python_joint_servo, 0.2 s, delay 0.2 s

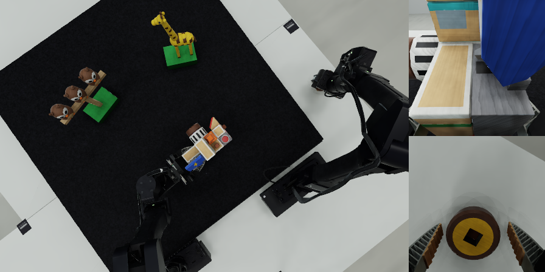R joints -51 111 60 -23 0 6, 235 -571 12, 17 -21 -96, -85 -53 -3, 72. L joints -21 114 32 64 62 16, 286 -8 102, 8 -99 -15, -100 -8 0, 62. Camera 294 -49 833, 5 -3 -100, -57 -82 0
right.servo_j([-0.894, 1.937, 1.054, -0.401, -0.004, 0.107])
right.gripper.move(0.072)
left.servo_j([-0.361, 1.984, 0.565, 1.121, 1.090, 0.281])
left.gripper.move(0.062)

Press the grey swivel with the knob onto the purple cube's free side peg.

right.servo_j([-0.894, 1.941, 1.054, -0.400, -0.005, 0.108])
right.gripper.move(0.032)
left.gripper.move(0.041)
